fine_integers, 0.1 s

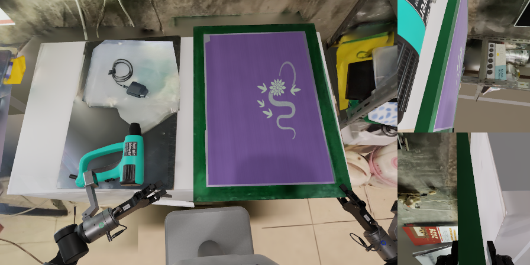R 233 -413 40, 88 48 -3, -4 0 -100, 35. L 264 149 128, 47 -88 -10, 15 -3 99, 70. Camera 184 43 854, 32 -2 -95, -7 -100 0
23270,-41340,3991,-14247,8657,-8102,3537,26410,14893,12807,15975,5020,2811,7005

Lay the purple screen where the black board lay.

23360,-41447,3572,-14299,8575,-8198,0,26420,14885,12816,15975,5025,2812,7040
